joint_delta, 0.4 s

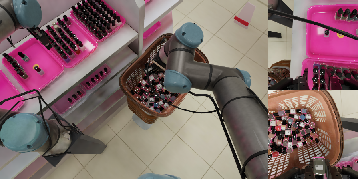R joints 115 -63 100 -129 -73 -44, 469 146 57, -9 29 -95, -93 33 19, 25. L joints 115 -103 125 -108 -98 32, 271 539 161, -1 -16 -99, 11 98 -16, 38. Camera 154 -4 750, 28 22 -94, 60 -80 -1

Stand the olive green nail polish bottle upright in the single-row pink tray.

R461432656312608282475 L348561495466303325501
